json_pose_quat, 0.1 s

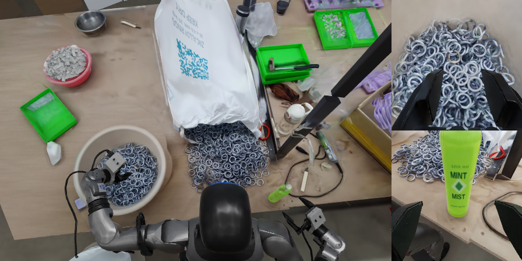R 95 -279 117, 74 55 -39, 59 -80 -1, 81. L 232 345 143, 42 -42 -81, -71 -70 0, 43. Camera -6 60 1084, 39 2 -92, 0 -100 -2
{"right": {"position": [0.095, -0.279, 0.117], "rotation": [0.175, -0.793, -0.259, -0.522], "gripper": 0.081}, "left": {"position": [0.232, 0.345, 0.143], "rotation": [0.119, 0.877, -0.366, 0.289], "gripper": 0.043}}

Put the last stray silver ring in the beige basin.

{"right": {"rotation": [0.175, -0.793, -0.259, -0.523], "gripper": 0.082}, "left": {"position": [0.237, 0.340, 0.163], "rotation": [0.128, 0.868, -0.363, 0.313], "gripper": 0.044}}
